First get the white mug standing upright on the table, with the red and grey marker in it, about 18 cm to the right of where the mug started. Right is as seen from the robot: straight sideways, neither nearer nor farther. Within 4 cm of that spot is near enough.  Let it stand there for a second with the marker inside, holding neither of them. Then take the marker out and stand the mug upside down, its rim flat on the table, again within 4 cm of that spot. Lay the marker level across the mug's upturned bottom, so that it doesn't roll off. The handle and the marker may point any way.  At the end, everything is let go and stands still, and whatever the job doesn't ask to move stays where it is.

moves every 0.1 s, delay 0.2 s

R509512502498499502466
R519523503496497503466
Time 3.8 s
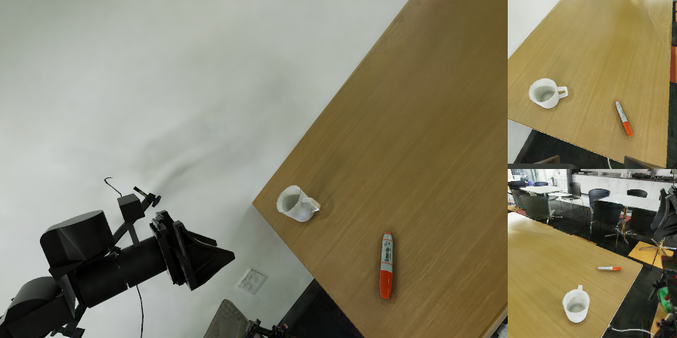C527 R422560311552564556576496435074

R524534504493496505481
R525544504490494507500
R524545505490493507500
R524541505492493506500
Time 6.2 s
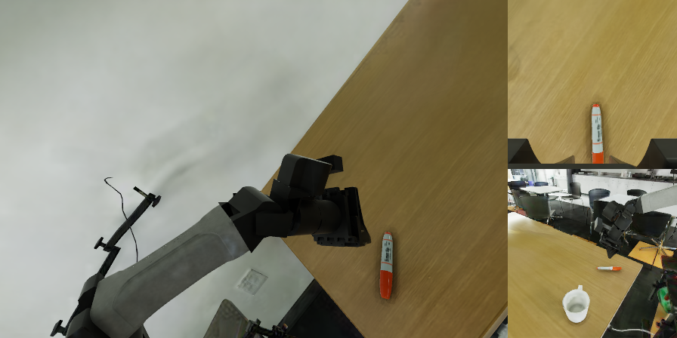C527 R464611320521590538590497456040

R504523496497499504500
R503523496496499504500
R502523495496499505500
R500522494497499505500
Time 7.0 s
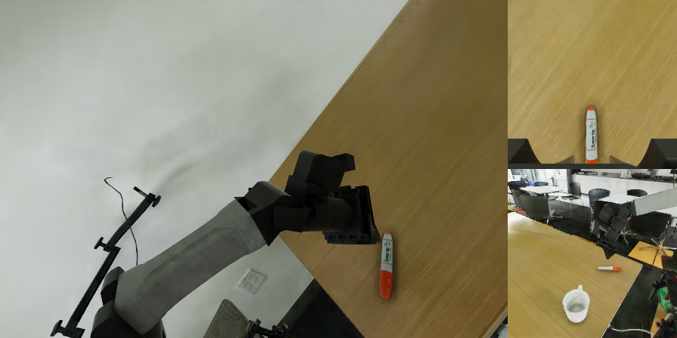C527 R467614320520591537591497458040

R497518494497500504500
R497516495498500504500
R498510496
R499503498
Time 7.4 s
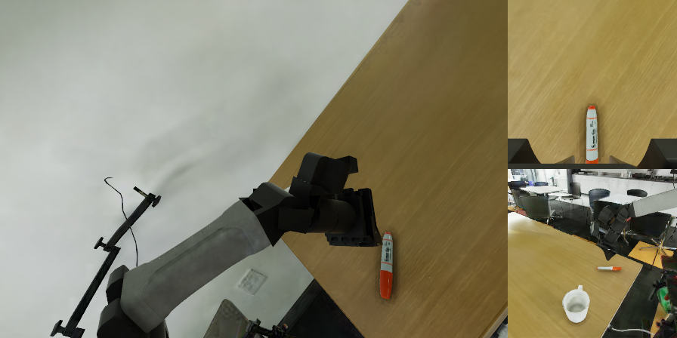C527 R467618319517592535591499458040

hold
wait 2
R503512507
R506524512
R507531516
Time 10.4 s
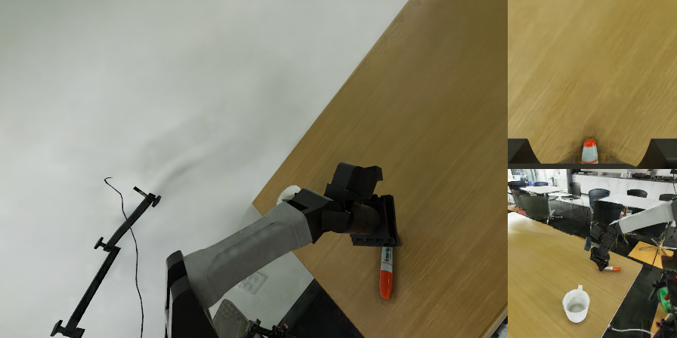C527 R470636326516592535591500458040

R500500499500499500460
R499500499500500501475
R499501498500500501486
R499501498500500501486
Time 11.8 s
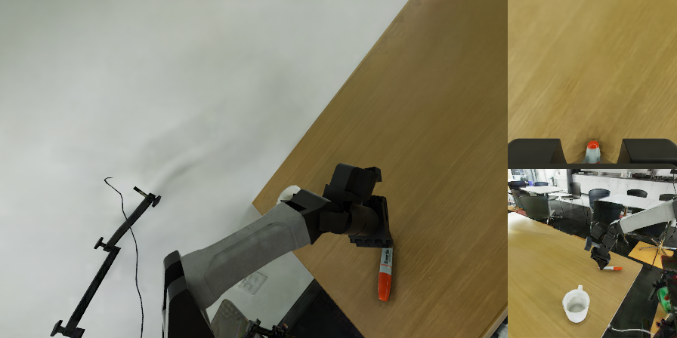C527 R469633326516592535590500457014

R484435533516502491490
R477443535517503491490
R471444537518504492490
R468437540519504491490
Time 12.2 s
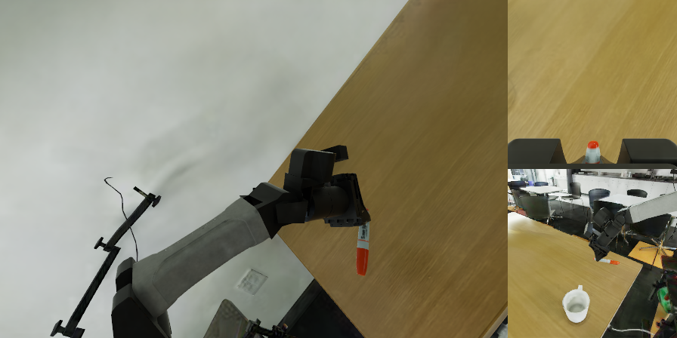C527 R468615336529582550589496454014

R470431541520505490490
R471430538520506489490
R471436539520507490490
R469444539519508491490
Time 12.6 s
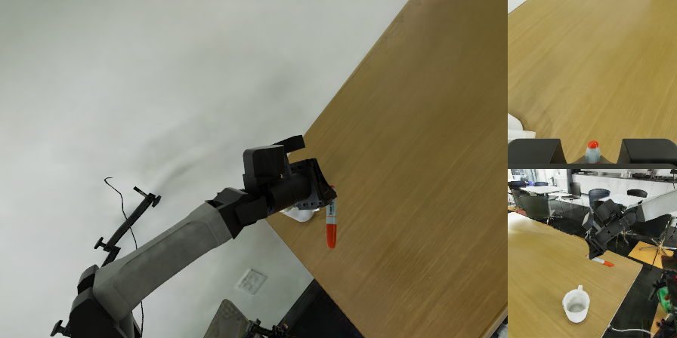C527 R459598352538566565588496453014

R469459536516507493490
R470471532514507494490
R474477528512507494490
R477482526511507495490
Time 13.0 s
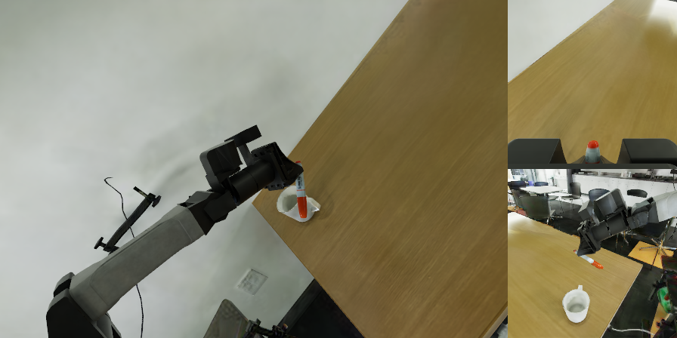C527 R450586367546549574586496449014

R477487528510507495490
R478495526509506496490
R484504517505505498490
R487514513502505500490
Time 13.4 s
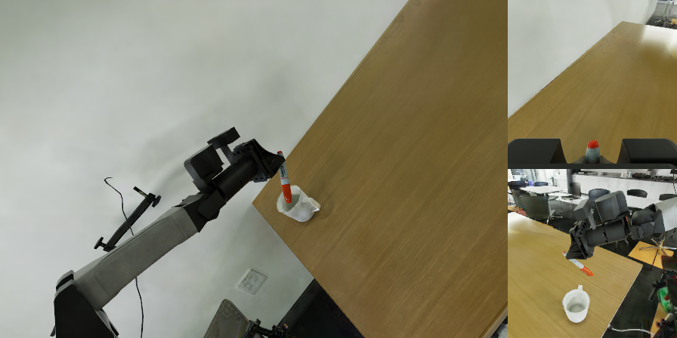C527 R442579379552534578584496446014

R491517511501505500490
R491513513502504499490
R489508513503503499490
R490503512503502499490
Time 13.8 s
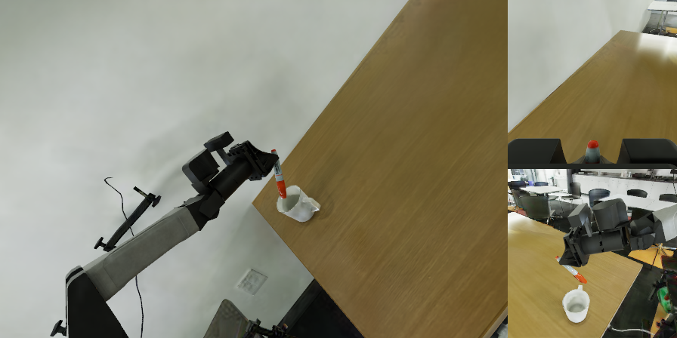C527 R439582384554532578583496444014

R493500510503502499490
R495499509503503499490
R495497510504502499490
R494494511505502498490
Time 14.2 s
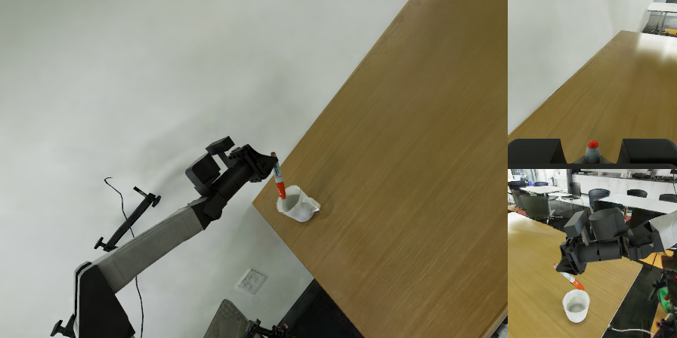C527 R436585386555532577582496443014

R494492512505502498490
R495491509504501498490
R497491507504501499490
R499490505504501499490
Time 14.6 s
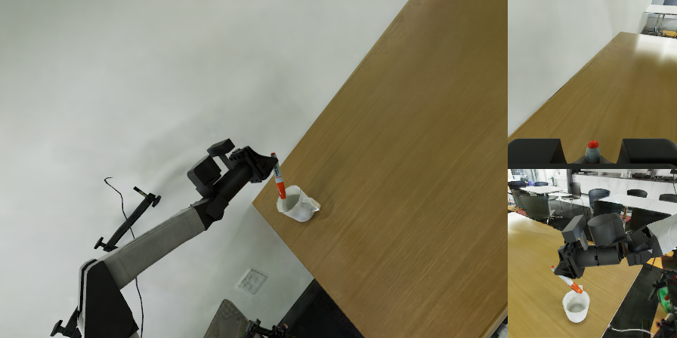C527 R435586388556530577582496443014

R499490505503501499490
R499491505503501499490
R499490505503501499490
R499493504503501499490
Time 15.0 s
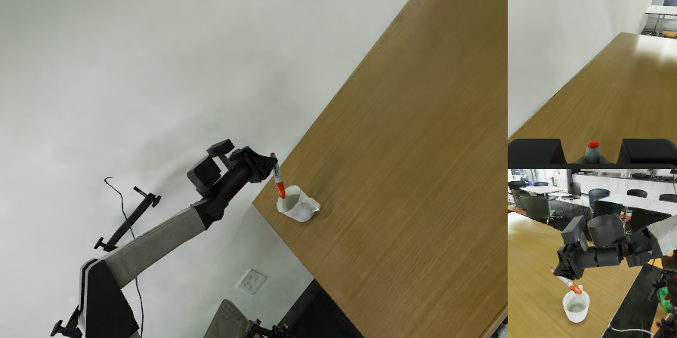C527 R435585389556530577582496442014

R498495503
R499499501
hold
hold
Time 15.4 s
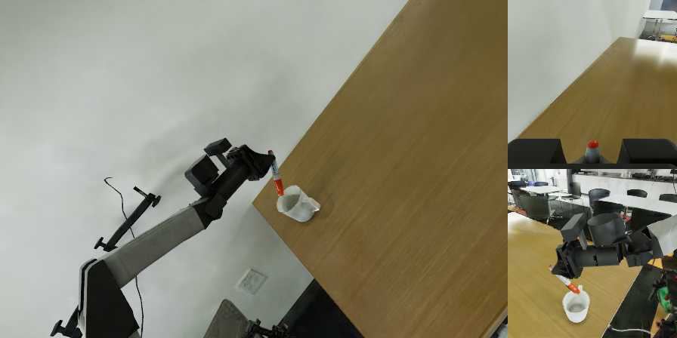C527 R434584390557527578581497442014

hold
R499515498
R498530496
R495548492497500501490
R493564487493500503490
R493566487492500504490
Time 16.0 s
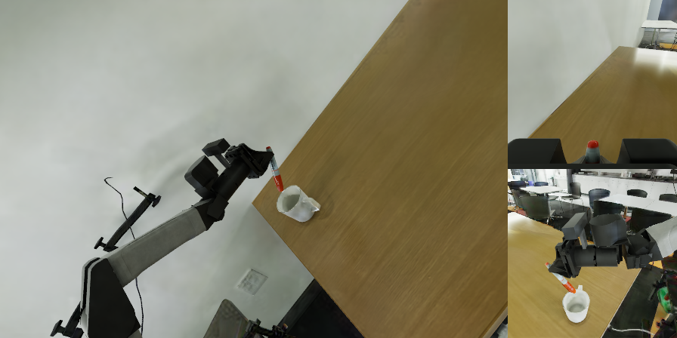C527 R435583391558520579581499441014

R493555488493500503490
R493541490495500502490
R494532490496500502490
R494526491496499502490
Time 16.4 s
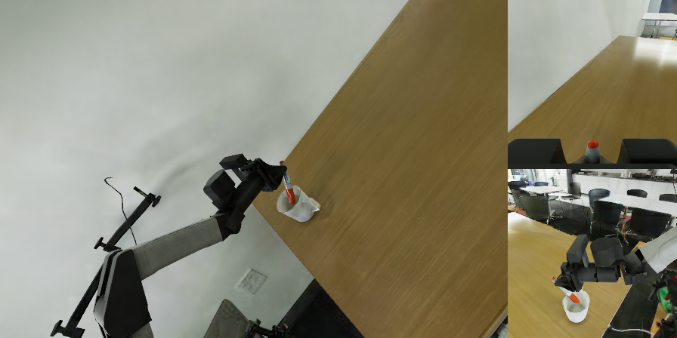C527 R434599389558524578581498441014

R495526490496499502490
R495526491496499502490
R495528491496499502490
R495529490495499502490
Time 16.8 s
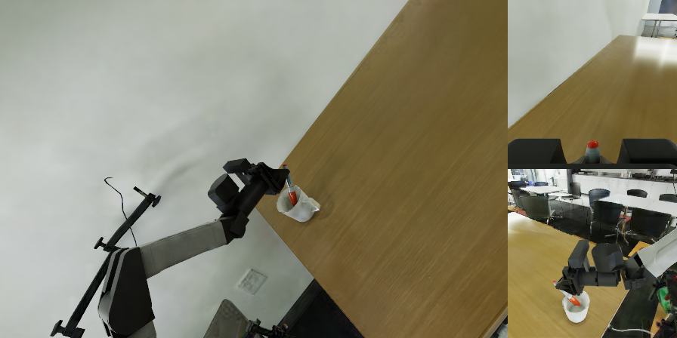C527 R434601389558523578581498441014

R494529490495499502490
R494528490495499502490
R495523491495499502490
R495520491496499502490
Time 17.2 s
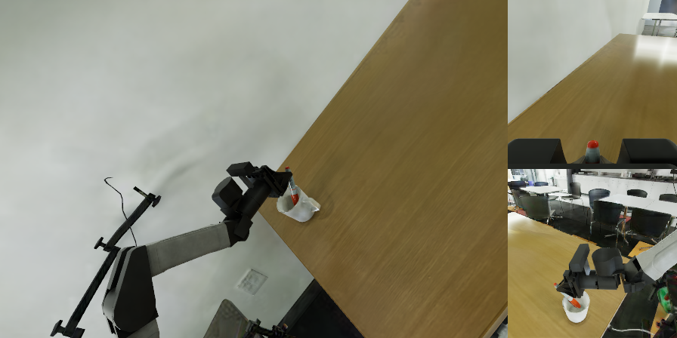C527 R434605389558523578581498441014

R495518491496499502490
R495518491496499502490
R495518491495499502490
R495518491495499502490
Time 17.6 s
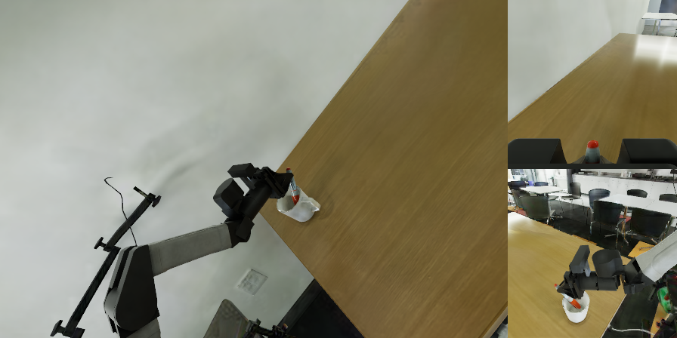C527 R434605389558523578581498441014

R496515493496499501490
R497509496
R498505498
R499503500
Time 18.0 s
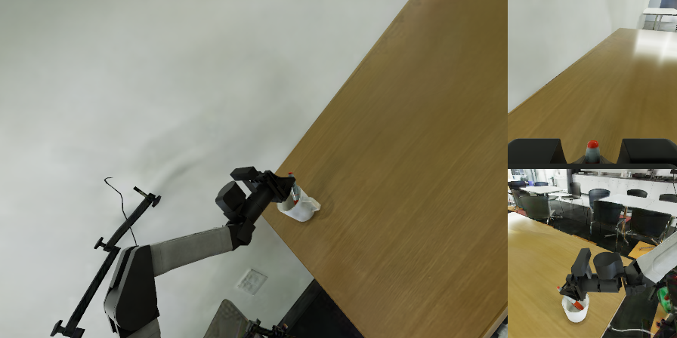C527 R433609386557526577581497441014

R499502500
R499502500
R499502500
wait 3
R500501499500500500520
R500501499500500500520
R501500500500500500518
R501498500
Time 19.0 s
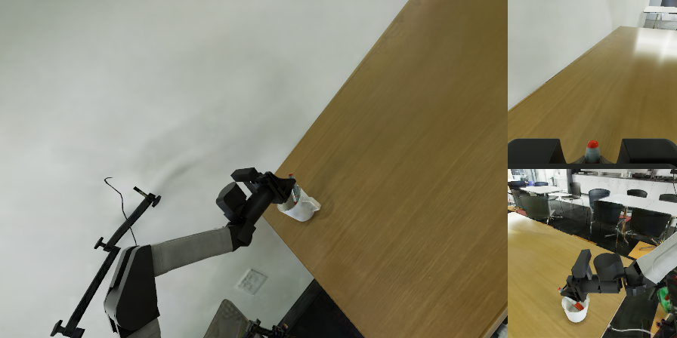C527 R432610386557527577581497441035

R501497501
R501496501
R501497501
R495483493
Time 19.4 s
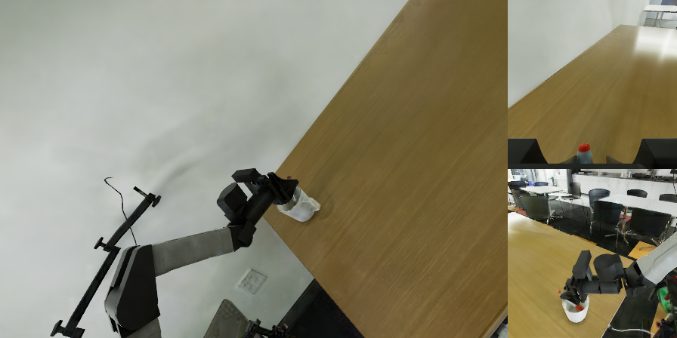C527 R432610386557528577581497441033

R490469485
R482460480497501502500
R478445484496501502500
R476449493494502504500
R479459498492503505500
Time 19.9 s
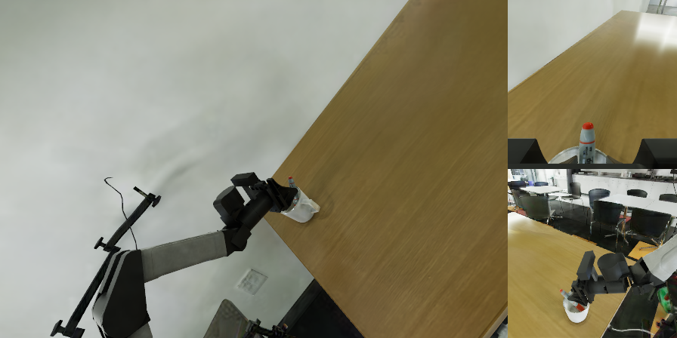C527 R427611379554540574582494443033

R483468504491504506500
R486467508492505505500
R489465512494506505500
R491470513496506504500
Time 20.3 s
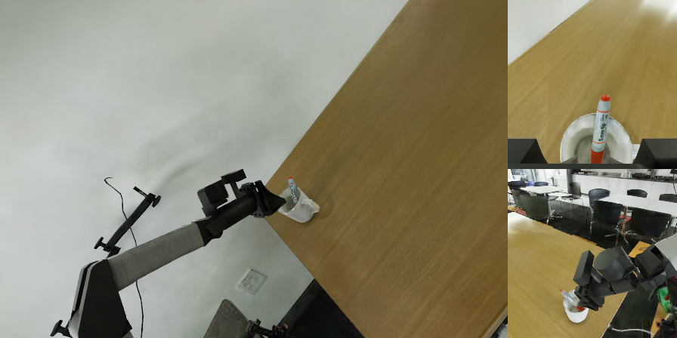C527 R417610374549562561583488446033

R493480512497506503500
R498490509498505502500
R498493507498504502500
R498492507498504502500
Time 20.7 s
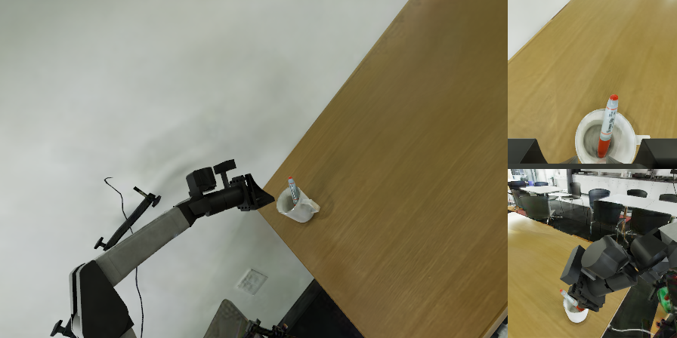C527 R413605375547571553583486446033

R497489509498504502500
R495487511499504502500
R494488510499504502500
R497488510501504501500
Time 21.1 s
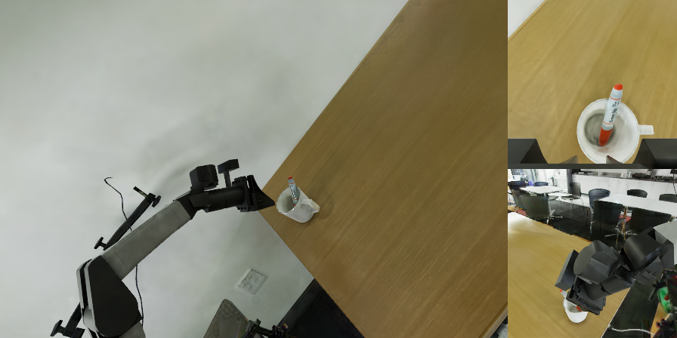C527 R411607374544578545583484446033

R501488510503503499500
R503488509504503498500
R503489508504503498500
R503489508504503498500
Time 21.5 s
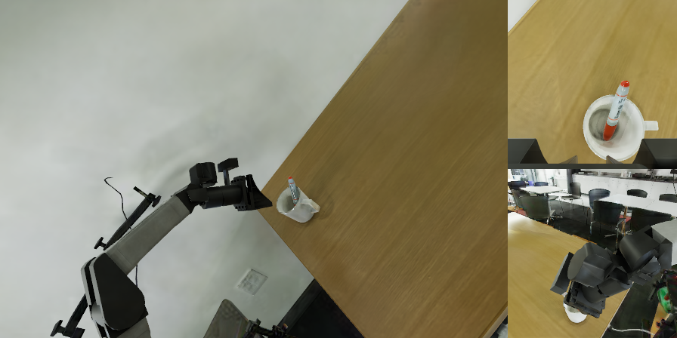C527 R410607374543580543583484446033

R503489508504503499500
R502490507503502499500
R501493504
R501498501
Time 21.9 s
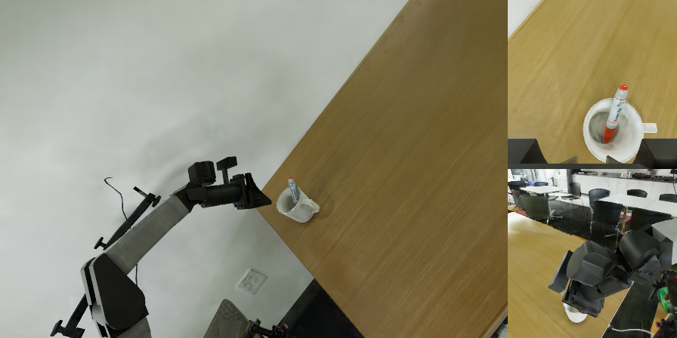C527 R410605376544578544582485444033

hold
hold
hold
hold
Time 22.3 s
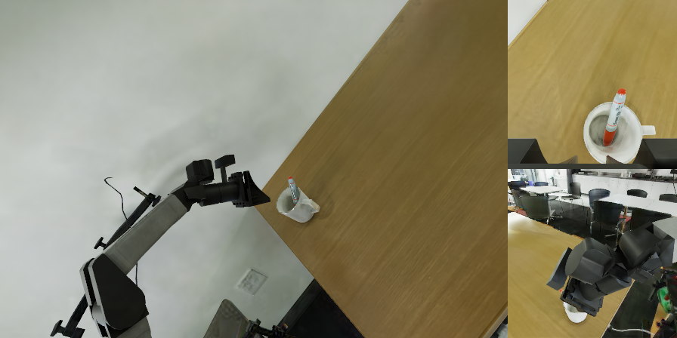C527 R410604376545578544581485444033

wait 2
R504512508
R507522515
R509529516
R507523510
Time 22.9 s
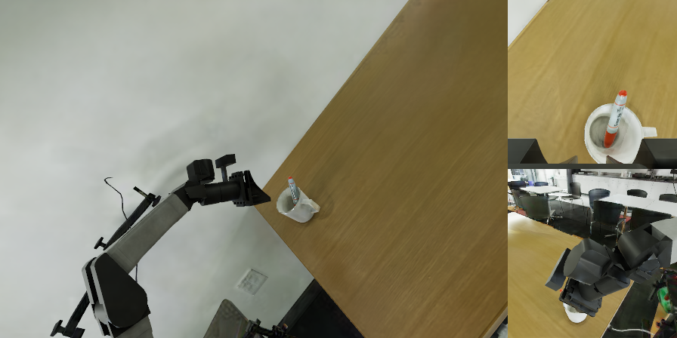C527 R411606379545577544581485444033

R508516507
R509509508
R509507508503500499500
R507506505
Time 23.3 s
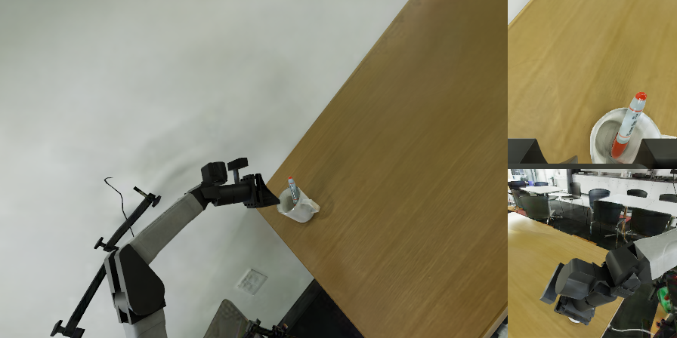C527 R412615382545578543581484444033

R507509502
R507508502
R508508503
R508508503
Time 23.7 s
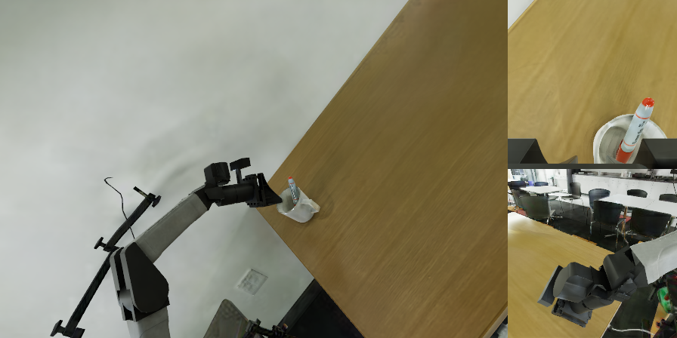C527 R412618383545578544581485444033

R509508503
R509508502
R509505501
R509501500
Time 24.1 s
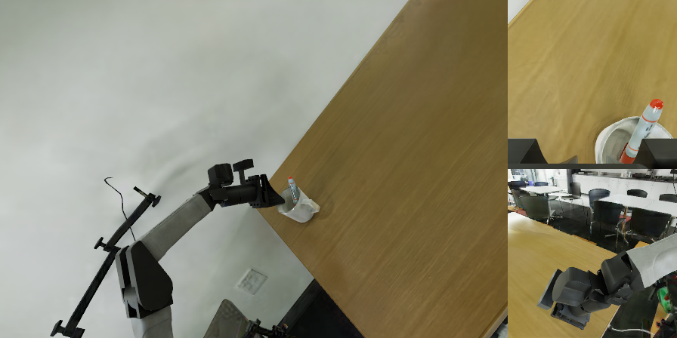C527 R412620384545578544581485444033

R509499500
R509498501
R509499500
R509499500
R507500499
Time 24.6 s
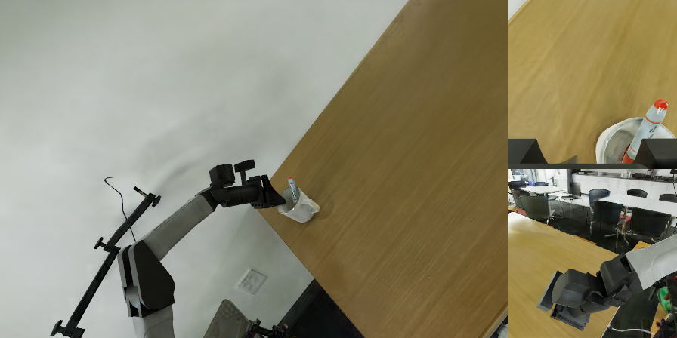C527 R413621384545578544581485444033

R503501499
hold
R498501501
R498501500
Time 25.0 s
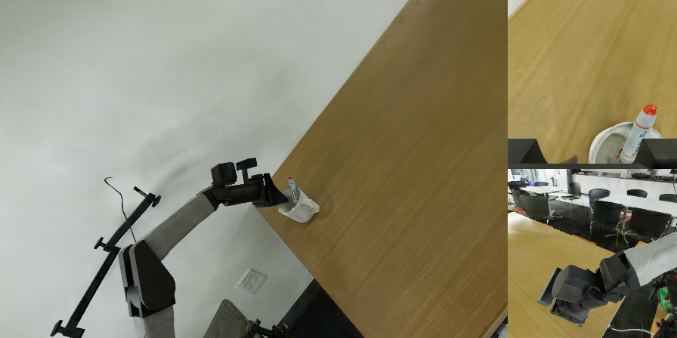C527 R415621384546577544581485443033

R498501500
hold
R499501500500500500467
R499501500500500500467
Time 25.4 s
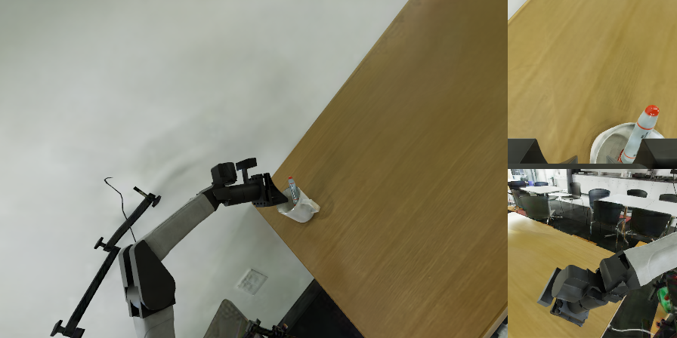C527 R415621384545577544581485444033

R499501500500500500482
R499501499499500500495
R499501499499500500495
R500501499500500500495
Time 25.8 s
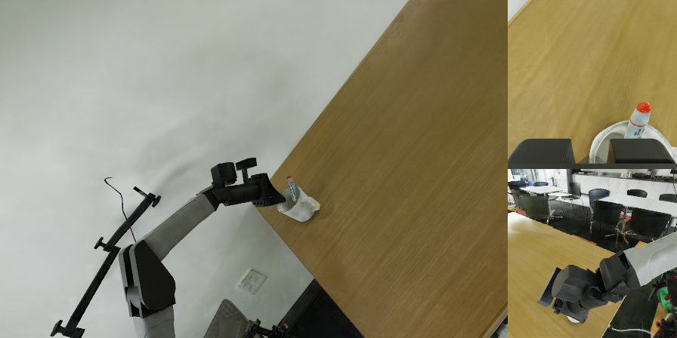C527 R415621384545577545581485444006

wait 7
R499501499
R499501498
R499501498
R500501498
R500501498
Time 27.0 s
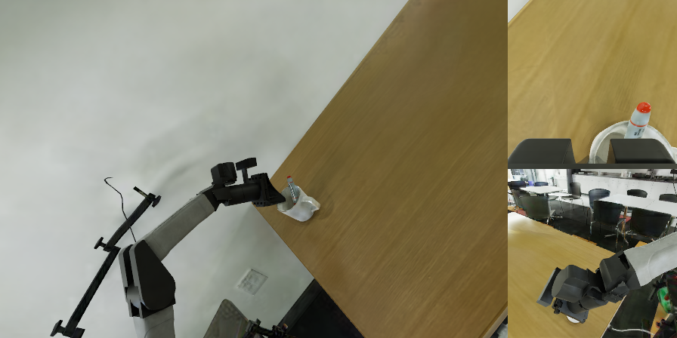C527 R415621385545577545581485444006

R499501498
R501488497
R503475495
R513468488
R523461484501499500495
R524461490504499499495
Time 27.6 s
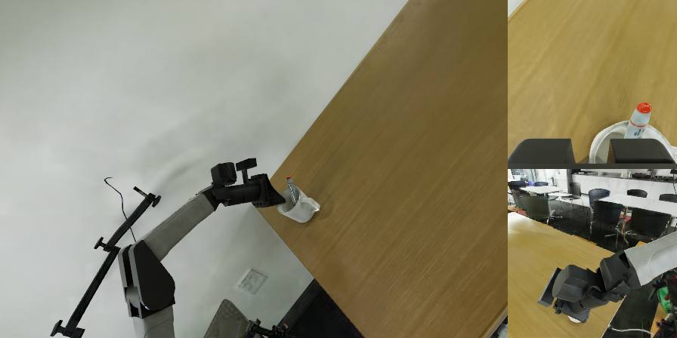C527 R414621382544580542582484445005

R532461485504499497495
R537461483506498496495
R532461486507497496495
R535460484506497496495
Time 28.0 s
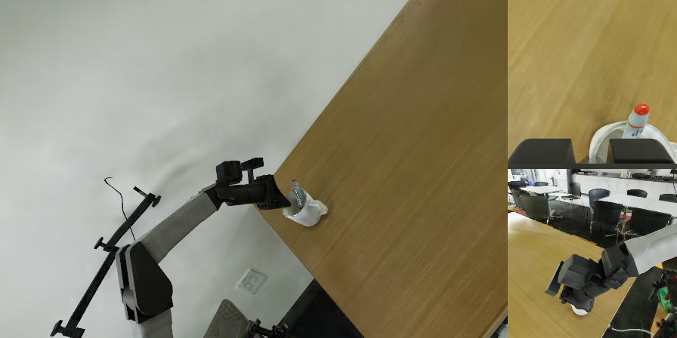C527 R421621375541582540583485445005

R537460483506496496495
R532460488507496495495
R535459487508496495495
R536459486507496495495
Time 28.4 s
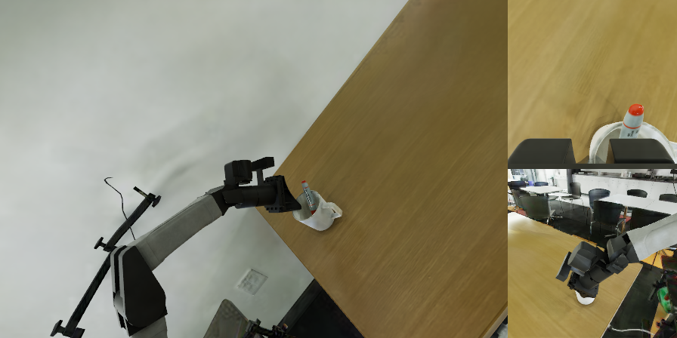C527 R431621367539583540584486447005

R532459489507496495495
R536459487507496494495
R537459486507496494495
R533459489507496494495
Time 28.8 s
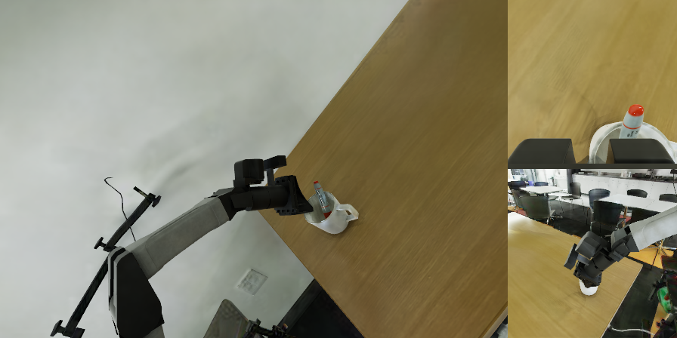C527 R439620359538583541585487449005

R529467492508497494495
R524473497508497493495
R517475500507497494495
R512481502505498495495
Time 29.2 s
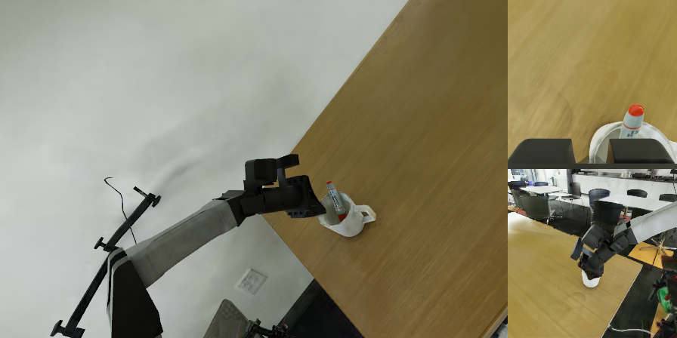C527 R447620354538582544585487450005

R509485503504499496495
R509488502504499496495
R508491502503500497495
R506491500503500498495
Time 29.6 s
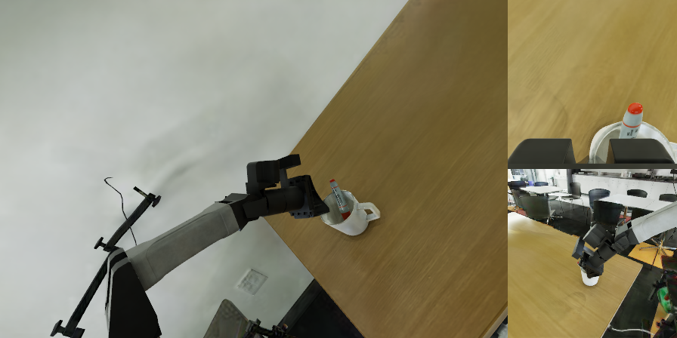C527 R448620354539580546586486451005

R506494500
R506497499
R505499499
R504501498
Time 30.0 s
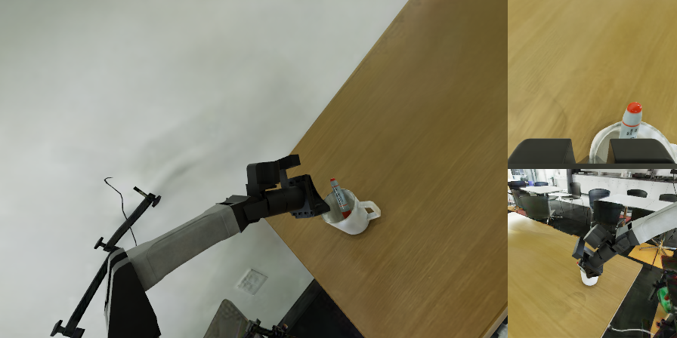C527 R449620355540578548586486451005

R504501498
R503501497
R503501497
R503501497
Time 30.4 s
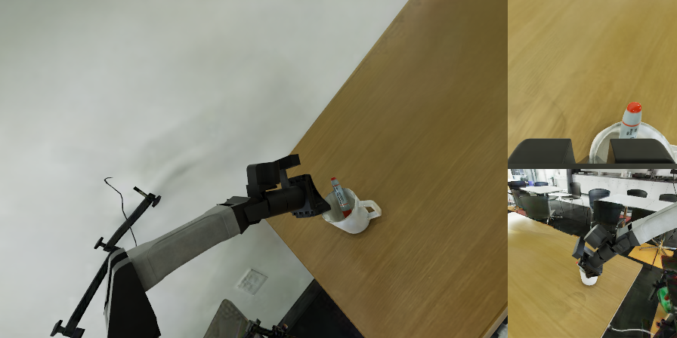C527 R449620355540577549586486451005

R503501497
R503501497
R503501497
R503501497
R502501497
R502501497
R501501498
R501501498
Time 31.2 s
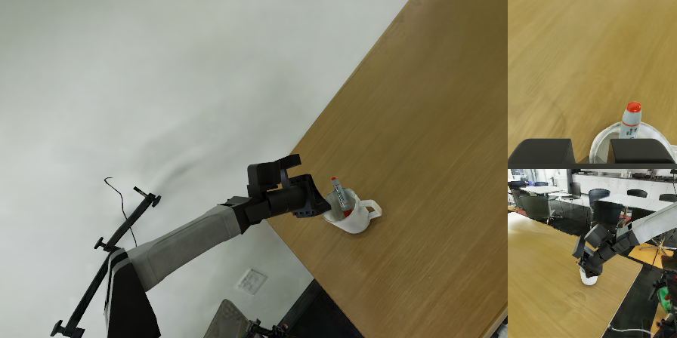C527 R450620355540577550586487451005

R501501498
R501501498
hold
R500501499499500500530
R500501499499501500530
R500500500499500500525
R500496506
R498495508
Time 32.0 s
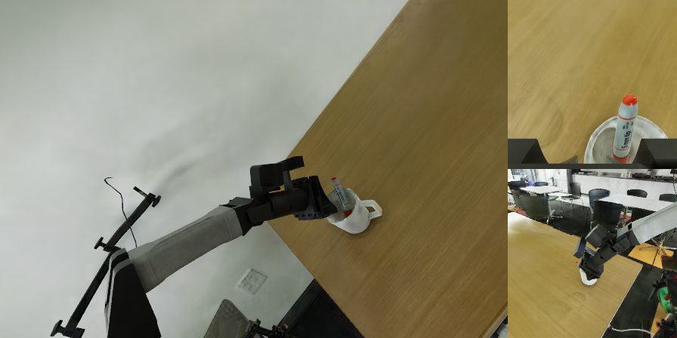C527 R450622353540579548586487450037

R499495508
R500495507
R501483506
R501471506
R502460508503500498500
R503451509504500497500
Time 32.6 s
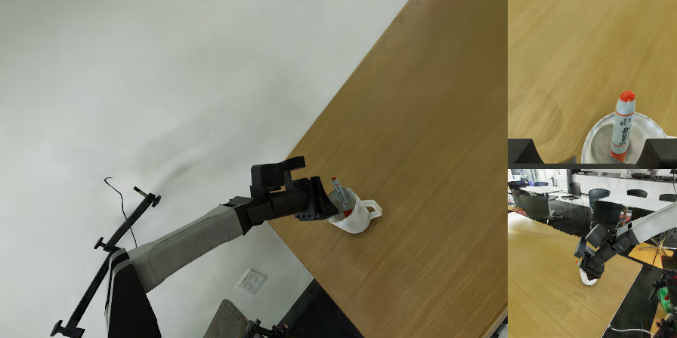C527 R450621352538581545586487451036

R503444507507499495500
R504438505511499494500
R503443494518499491500
R501453483524498490500
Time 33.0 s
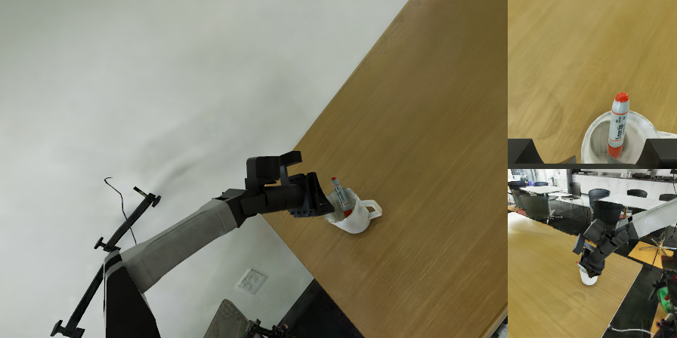C527 R450615352538581545586487451036

R495471469524498492500
R494487461522497495500
R491495463520496496500
R489494470518495497500
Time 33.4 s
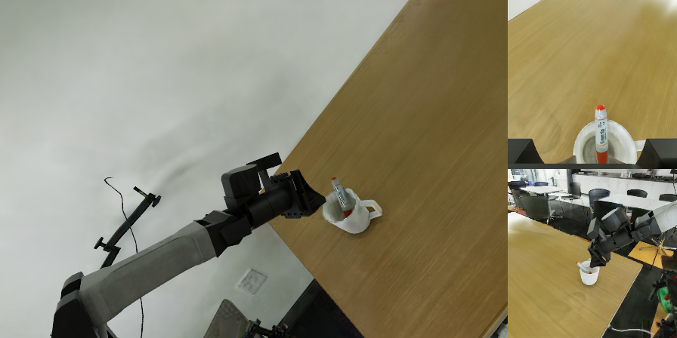C527 R452604346549559565584489447036

R488489478516495497500
R489485488511496499500
R491484490511497499500
R493482491512497498500
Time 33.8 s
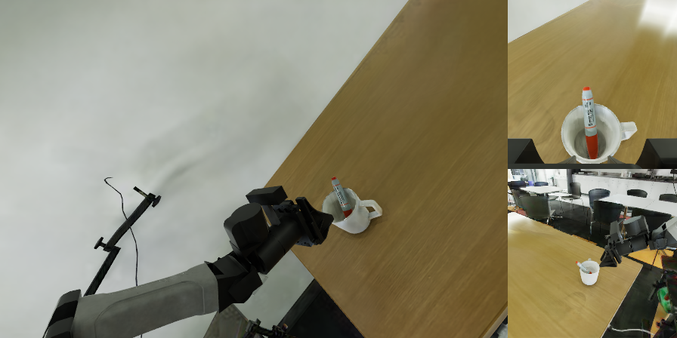C527 R451607338549547573585493447036

R494484488511498498500
R494486488510498499500
R494485489510498499500
R494485490510498498500
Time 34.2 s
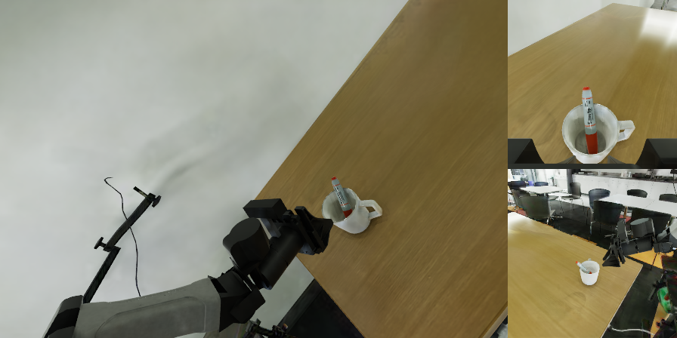C527 R451606335550539577585495448036

R494485490509498498500
R494486493507498499500
R494486495505498500500
R495485497504499500500
